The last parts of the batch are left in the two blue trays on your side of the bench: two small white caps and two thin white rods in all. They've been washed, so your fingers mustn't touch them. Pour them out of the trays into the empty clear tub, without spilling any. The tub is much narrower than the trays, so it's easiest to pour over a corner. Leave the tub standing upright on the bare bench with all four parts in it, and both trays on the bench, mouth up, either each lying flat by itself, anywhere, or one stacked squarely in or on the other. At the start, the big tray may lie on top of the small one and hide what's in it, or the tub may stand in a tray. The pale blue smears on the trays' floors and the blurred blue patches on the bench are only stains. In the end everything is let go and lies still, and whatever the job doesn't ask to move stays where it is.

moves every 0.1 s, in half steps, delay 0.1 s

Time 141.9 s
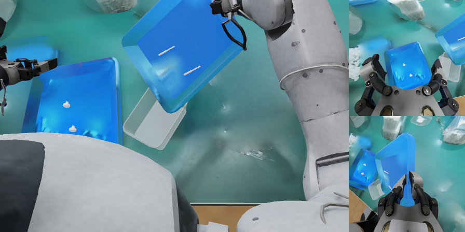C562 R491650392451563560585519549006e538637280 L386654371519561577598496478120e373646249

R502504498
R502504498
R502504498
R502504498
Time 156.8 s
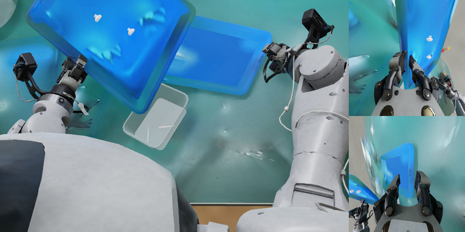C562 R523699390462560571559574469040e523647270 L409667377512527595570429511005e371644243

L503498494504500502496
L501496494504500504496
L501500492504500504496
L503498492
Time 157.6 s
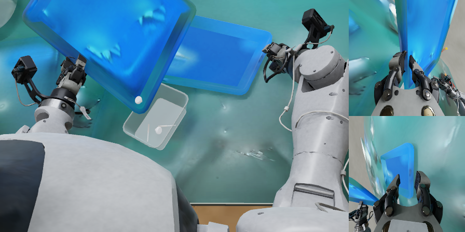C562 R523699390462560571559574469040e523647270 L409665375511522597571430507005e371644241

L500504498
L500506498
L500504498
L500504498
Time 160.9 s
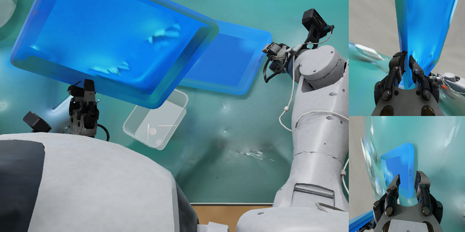C562 R523699390462560571559574469040e523647270 L421655353524446581568450447005e373645244

L470480523473498495496
L459476533461496490496
L449484530454496489496
L442496525452496487496
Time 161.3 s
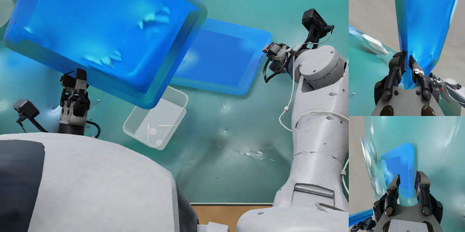C562 R523699390462560571559574469040e523647270 L415653359520465592566435461005e370643237

L436520517451496489496
L435534511453496489496
L432550506451496489496e485482472
L432554502450496487496e486486479
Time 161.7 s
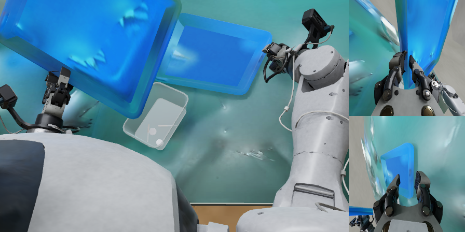C562 R523699390462560571559574469040e523647270 L403659363516500599560420491005e365638230

L431558496452496487496
L435562491453496489496
L436566485451496491496
L437566481451498489496
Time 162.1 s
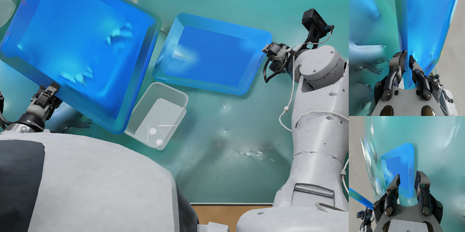C562 R523699390462560571559574469040e523647270 L388676361515540590551418528005e360636228

L437568475453498489496
L437568473453496491496e480498520
L445572474461496492496e488502519
L452568481473496493496
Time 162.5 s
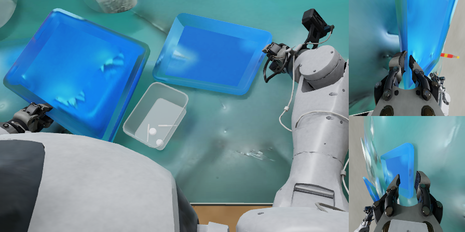C562 R523699390462560571559574469040e523647270 L378689355518565574544428553005e356635231

L458570489484498498496
L463566496494500501496
L478554498
L486546498
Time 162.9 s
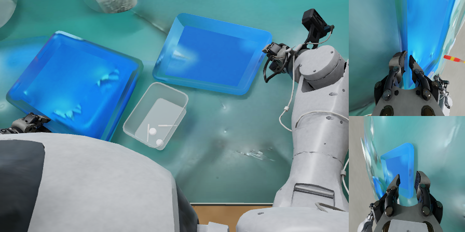C562 R523699390462560571559574469040e523647270 L370704353518571568542432560005e355636234

L494528501
L496518500
L498508500
L500504500
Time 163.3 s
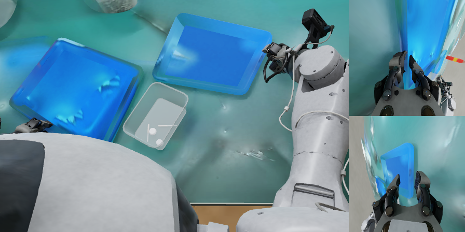C562 R523699390462560571559574469040e523647270 L370708353518572567542432560005e356636236

hold
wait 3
L498500500500500500514
hold
L498496498500500500512
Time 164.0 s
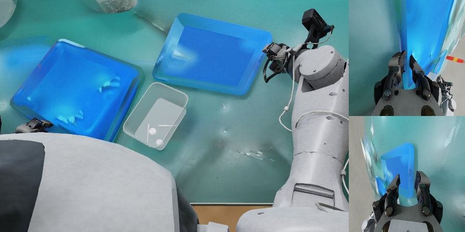C562 R523699390462560571559574469040e523647270 L370708353518571568542432560011e356636236

L495494494
L488482485498500500519
L483474476498500500518
L474448467500500500514
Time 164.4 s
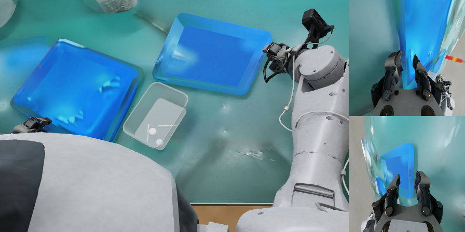C562 R523699390462560571559574469040e523647270 L368704352519571568542432560034e354634233

L469430455498500500505
L472430465
L483440478
L493466489
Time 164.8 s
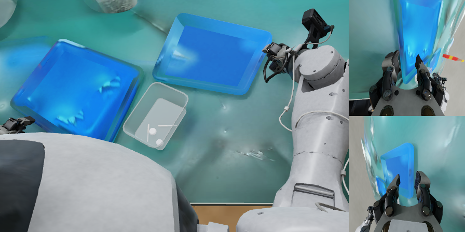C562 R523699390462560571559574469040e523647270 L364691345519571567542432560039e351629226

L495488494e505498491
L497502494e508502495
hold
hold
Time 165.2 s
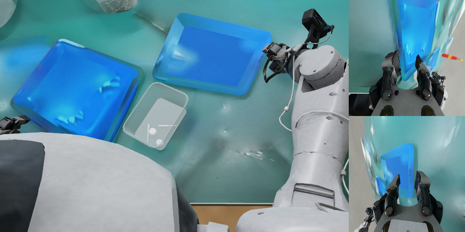C562 R523699390462560571559574469040e523647270 L364690345519571567542432560039e351629224

hold
hold
hold
hold
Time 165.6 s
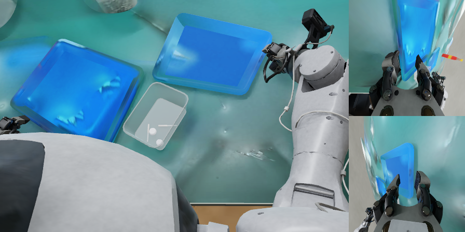C562 R523699390462560571559574469040e523647270 L364690345519572567542432560039e351629224

hold
hold
hold
hold
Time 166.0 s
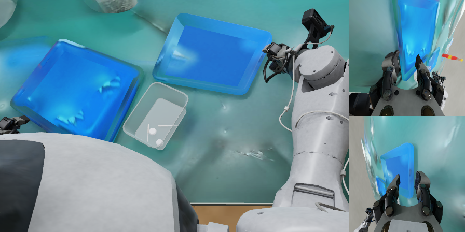C562 R523699390462560571559574469040e523647270 L364690345519572567542432560039e351629224

hold
hold
hold
hold
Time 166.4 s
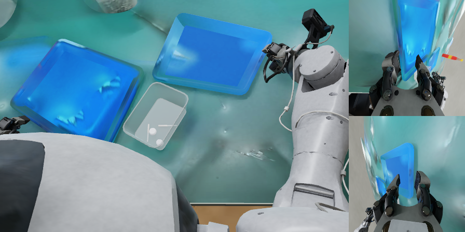C562 R523699390462560571559574469040e523647270 L364690345519572567542432560039e351629224

done
